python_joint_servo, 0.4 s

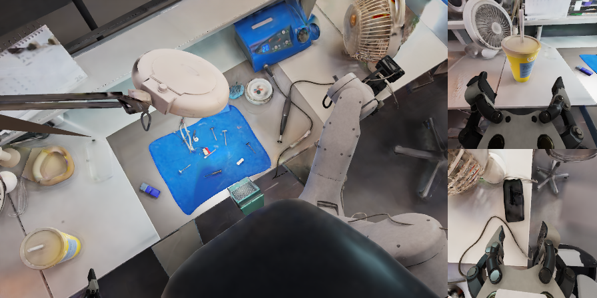R joints -62 -95 132 -107 -127 35 80, 309 -590 68, 3 -64 -77, -100 -6 0, 70. L joints 171 11 -98 -120 -11 30 83, 308 381 113, 100 -1 -9, -1 -100 0, 120. Camera 189 -2 935, 24 -15 -96, -53 -85 0
right.servo_j([-1.081, -1.665, 2.307, -1.859, -2.219, 0.616, 1.400])
right.gripper.move(0.070)
left.servo_j([2.978, 0.186, -1.705, -2.103, -0.200, 0.528, 1.450])
left.gripper.move(0.120)

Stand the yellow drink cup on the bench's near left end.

finish()
